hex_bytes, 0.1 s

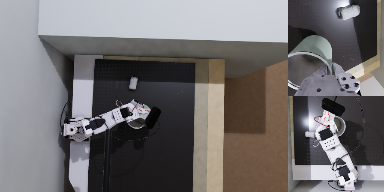R 2 1263 27, 37 92 15, 38 -29 88, 4. Camera 1394, 0 100 5, 100 0 0

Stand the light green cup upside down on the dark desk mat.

78E7B27D77817388CDFFF
